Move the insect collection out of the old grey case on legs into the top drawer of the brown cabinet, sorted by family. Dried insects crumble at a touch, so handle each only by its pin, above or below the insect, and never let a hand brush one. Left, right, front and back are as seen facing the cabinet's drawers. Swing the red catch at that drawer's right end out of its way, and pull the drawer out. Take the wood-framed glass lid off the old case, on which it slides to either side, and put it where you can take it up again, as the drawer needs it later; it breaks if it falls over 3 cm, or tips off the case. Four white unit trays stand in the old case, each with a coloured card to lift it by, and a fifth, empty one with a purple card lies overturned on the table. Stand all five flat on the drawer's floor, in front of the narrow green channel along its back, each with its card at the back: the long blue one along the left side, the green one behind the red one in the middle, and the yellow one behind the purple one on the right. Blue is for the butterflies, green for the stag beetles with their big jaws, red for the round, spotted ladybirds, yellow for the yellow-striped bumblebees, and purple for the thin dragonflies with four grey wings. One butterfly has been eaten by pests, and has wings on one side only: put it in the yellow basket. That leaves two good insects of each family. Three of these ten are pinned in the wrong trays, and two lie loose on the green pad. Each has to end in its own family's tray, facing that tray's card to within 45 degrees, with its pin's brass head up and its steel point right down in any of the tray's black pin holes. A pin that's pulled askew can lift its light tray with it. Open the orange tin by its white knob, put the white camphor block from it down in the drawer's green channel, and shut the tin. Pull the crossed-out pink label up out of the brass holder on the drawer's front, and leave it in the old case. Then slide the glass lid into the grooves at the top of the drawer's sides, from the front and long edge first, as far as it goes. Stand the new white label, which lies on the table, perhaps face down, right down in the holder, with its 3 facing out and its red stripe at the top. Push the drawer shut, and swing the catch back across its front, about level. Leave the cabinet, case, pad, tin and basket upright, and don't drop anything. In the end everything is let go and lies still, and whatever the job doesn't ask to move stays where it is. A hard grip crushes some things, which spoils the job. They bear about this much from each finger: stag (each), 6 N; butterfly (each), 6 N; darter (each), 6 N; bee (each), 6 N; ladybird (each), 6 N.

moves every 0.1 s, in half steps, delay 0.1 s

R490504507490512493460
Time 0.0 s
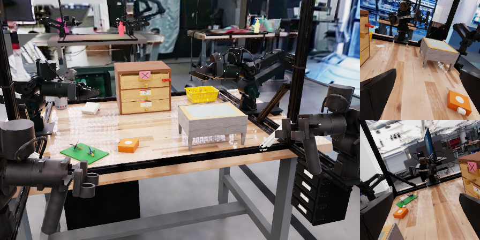C521 R514569579405493468468532589080 L427583542599509509511476404080

R479506517481522485460
R473508522478528483460
R474508521478528483479
R475508519478528483491
R475510523476530482500
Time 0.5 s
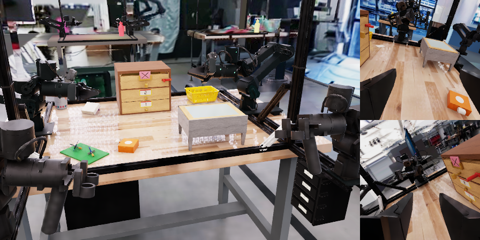C521 R508571584400502490492550586029 L427583542599509509511476404080

R474512521477530480500
R474510521479530481500
R474510521479528481500
R476508522476528482500
R475510519476528482500
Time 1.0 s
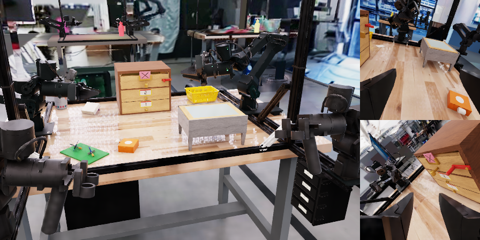C521 R503575588402517511519563575029 L427583542599509509511476404080

R476510522478530483500
R474510521478530483500
R475510519478528483500
R477510520478528483500
R477510520479528481500
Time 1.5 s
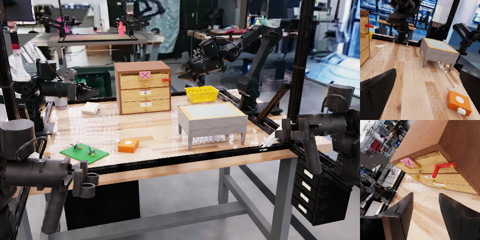C521 R497578593411535529546571553029 L427583542599509509511476404080

R478508516479526484500
R482508514482522487500
R486508512487518488500
R492504507492510494500
R494504505494508495500
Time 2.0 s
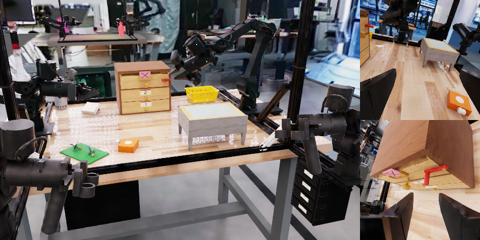C521 R493580596423550539563571532029 L427583542599509509511476404080

R494504505493508492500
R492502507493510492500
R492504507492510494500
R492504507492508494500
R494506505494508495500
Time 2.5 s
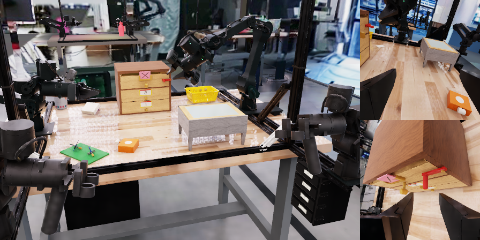C521 R492580598429557542568569523029 L427583542599509509511476404080

R496504502497504498500
R499502502
hold
hold
hold
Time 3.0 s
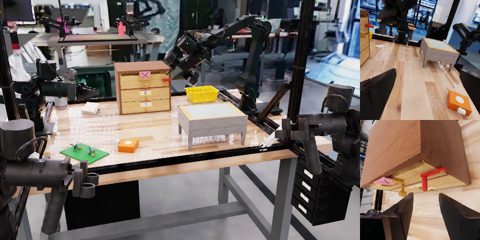C521 R491581598431559542570569519029 L427583542599509509511476404080

hold
R482514511
R463528522
R458532526
R465528523
R485528516
R504532511
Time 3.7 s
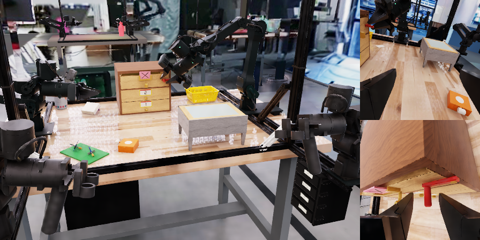C521 R484587603431559542570569519029 L427583542599509509511476404080

R514536505
R514538505
R522538507
R528532509
R533522510
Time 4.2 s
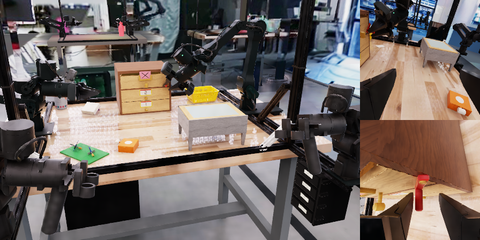C521 R488596605431559542570569519029 L427583542599509509511476404080

R533514510
R531506509
R528502509
R516500505
R506502502
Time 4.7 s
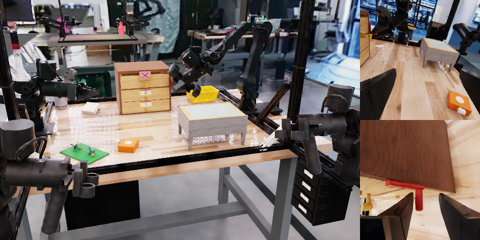C521 R495597607430559542570569519029 L427583542599509509511476404080

R503486492
R505470484
R502462474503496492506
R496460469505492486506
R469466471507486478500
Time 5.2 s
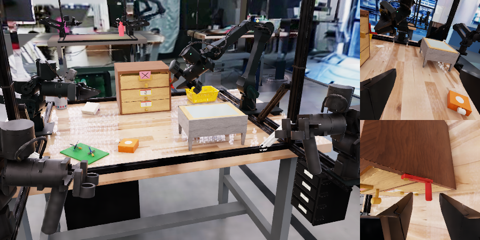C521 R495592603432560541572567521032 L427583542599509509511476404080

R445476476509484472500
R460488487506490482500
R461488485507488480500
R446486482508484473500
R458484486506488482500
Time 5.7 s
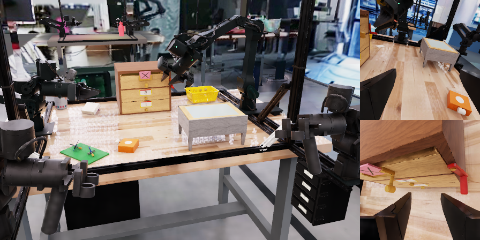C521 R485587598440570538580550533034 L427583542599509509511476404080

R460488487507490480500
R445484483508486476500
R458484486505488481500
R464492491505490484500
R458494488506490482500
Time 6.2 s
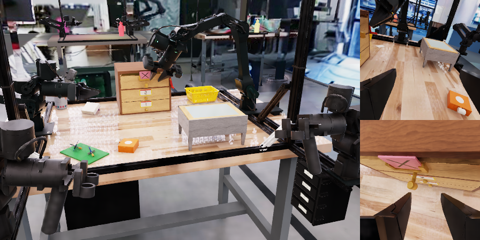C521 R473583595450579536583533544034 L427583542599509509511476404080

R464494491505492484500
R478508503503496492500
R483520509
R486526512
R492514507
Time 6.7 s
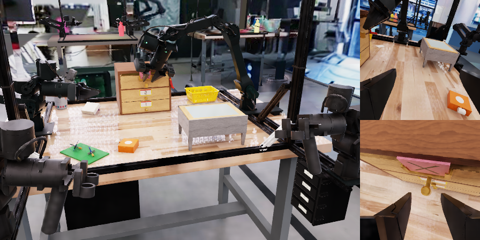C521 R466585595455581536584525549034 L427583542599509509511476404080

R494512505
R494510505
R494514505
R494510505
R495510504
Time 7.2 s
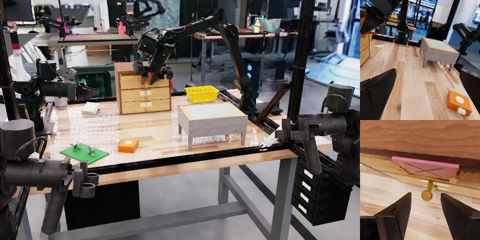C521 R465588596455582536584525549034 L427583542599509509511476404080

R495508504
R496510505
R496508505
R498504503500500500466
R499502502500500500466
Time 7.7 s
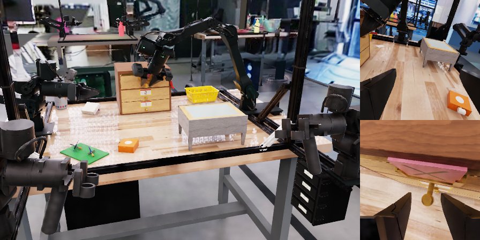C521 R464590596455582536584525549028 L427583542599509509511476404080

R499502502500500500478
R500502500498500499485
R500500500500500500485
R498500499500500500485
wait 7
R505502484 L514516478503506512460
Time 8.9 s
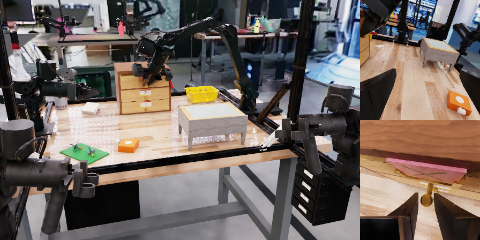C521 R464590597455582536584524549017 L427583542599509509511476404080

R509500469 L528534456509512524460
R508500473 L523524467507510518472
R513500457 L521526469505510519491
R518500441 L527538458508514526500
R514500448 L521526466507510520500
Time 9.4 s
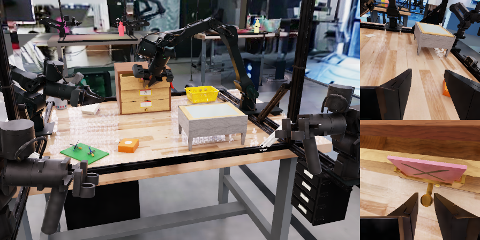C521 R466590590455581537584524549017 L432589534597525501506483402041

R515500451 L521526469507510520500
R518500441 L528534456509514524500
R514498448 L522526464507510518500
R514500448 L521526466505510519500
R518500441497500500490 L526534459508512526500
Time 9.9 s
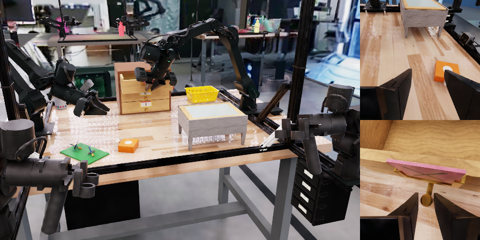C521 R469590577455581537584524549017 L438597524590543495499490400041

R514498448 L521526466505510519500
R514498453 L519526469507510518500
R514500453 L521528469507510520500
R514500448 L521524466505510519500
R509500469 L511516478504506511500
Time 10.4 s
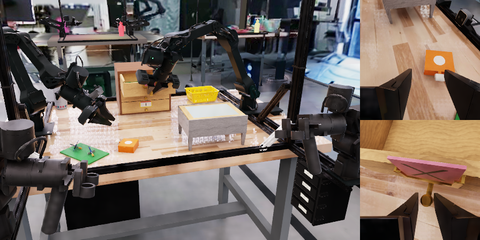C521 R473590565455581537584524549017 L443604516580559490491495401041

R507498478 L509514484504504508500
R508498476 L509514484504504511500
R508498473 L511514483503506510500
R505500476 L508512486501506508500
R505500484 L507510488502504507500
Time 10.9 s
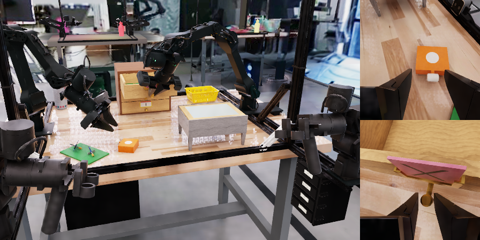C521 R474590559455581537584524549017 L446608511574566488487497401041

R504498485 L506506489502502504500
R502498487 L505506494502502504500
R504498488 L504506495501502506500
R504500488 L503506492501502506500
R504500485 L503508492502502504500
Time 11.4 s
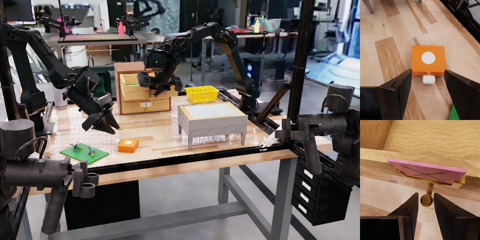C521 R475590556455581537584524549017 L447610509571569488485497401041

R503500490 L502506494
R504500495
R502500497
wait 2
R501498498498500499519 L503512500503500515500
R501500498498500499519 L504522498505500529500
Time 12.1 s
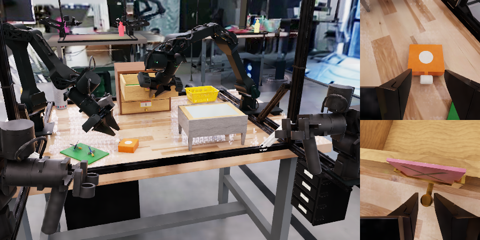C521 R475590555455581537584525549017 L448611508569571488485498401041

R498500499500500500516 L504526498502502524500
L501530498499502514500
R522480491501496498500 L501532498
R542460482501492496500 L501528498
R539462479500492497500 L500520500
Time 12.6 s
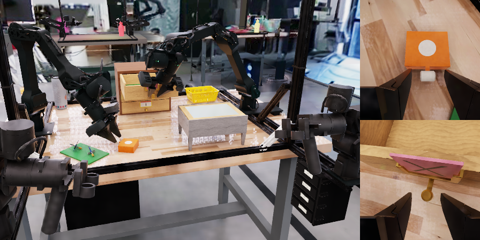C521 R477588553454582535583525550034 L448618508558581489484497401041

R547486485500482493467 L500510500500500500474
R561504489501472488467 L500504500500500500474
R549506492502476491479 L499502502500498500483
R547504491502476491500 L498502499500500500494
R560504490501472488500 L500500500500500500495
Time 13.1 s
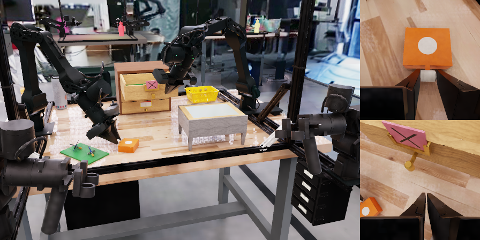C521 R490585549455585528575519564000 L448620508558580489484497401020

R549504492503478490500 L499502502502500501495
R549506492502478491500 L500500500500500500504
R560506490501472488500
R550506490500476490500
R549504492502476491500
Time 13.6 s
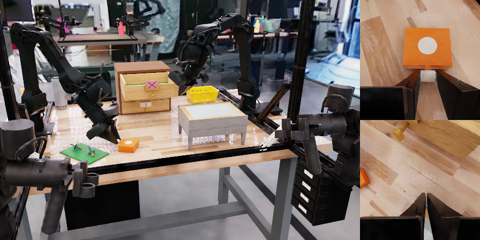C521 R503585547457588519560512579000 L448620508558580489485497401020

R559504492503474490500
R549504492502478491500
R549504492500476490500
R560504490501472488500
R550504490503476490500
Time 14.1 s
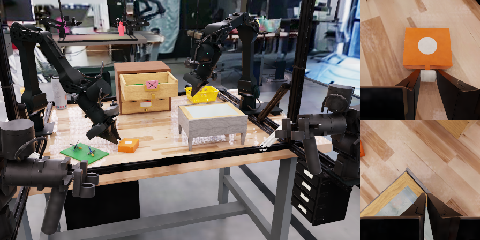C521 R515586545461592511544507590000 L448620508558580489485497401020

R549504492503478490500
R559504492501472488500
R549504492502478491500
R550504493502478491500
R562504492501472488500
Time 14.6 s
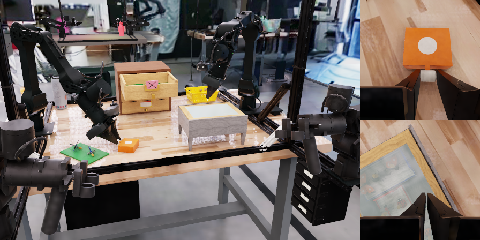C521 R528587542468595505524503597000 L448620508558580489485497401020

R550504493500476490500
R549504492502476491500
R560504490503472490500
R550502490502478491500
R545502494502480491500
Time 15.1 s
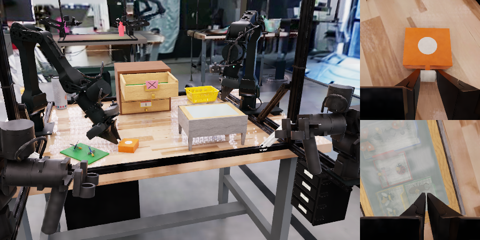C521 R541588539476597500502501600000 L448620508558580489485497401020

R546502495500478493500
R550504493500476490500
R528502496502486494500
R521500496501490496500
R524500495501490496500
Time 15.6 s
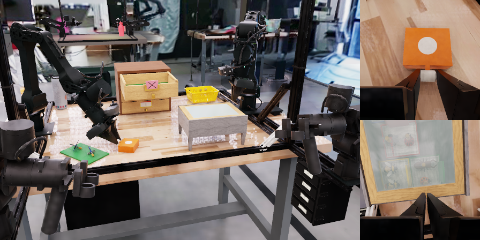C521 R550588538482598497487501599000 L448620508558580489485497401020

R525502497501490496500
R521502499501490496500
R516502499500492497500
R512500497500494497500
R511500498
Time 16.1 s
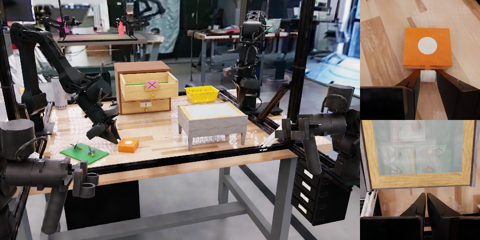C521 R555589537486599496479501598000 L448620508558580489485497401020

R511500498501494498500
R511500498501494498500
R511500498500494497500
R507500498
hold
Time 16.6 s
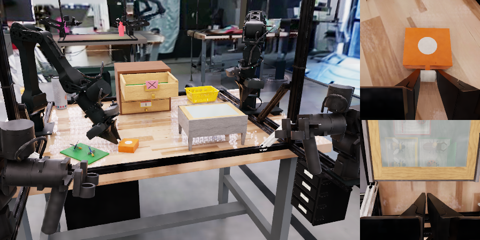C521 R558589536487599496476501597000 L448620508558580489485497401020

hold
hold
hold
L506476499
L510452497
L524438495
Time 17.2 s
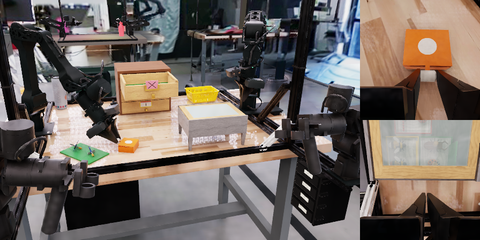C521 R558589536488599495475501597000 L449616508558581489485497401020

L531442496
L542448494
L548456494
L555468494
L559476492
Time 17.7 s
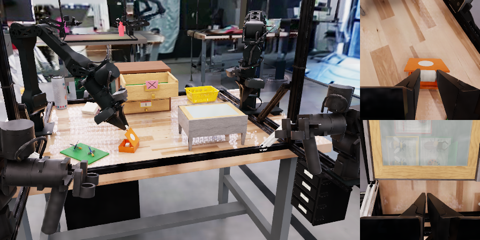C521 R558589536488599495475501597000 L458605507558581489485497401020

L560488490
L560498490
L556508492
L550514493
L530510497
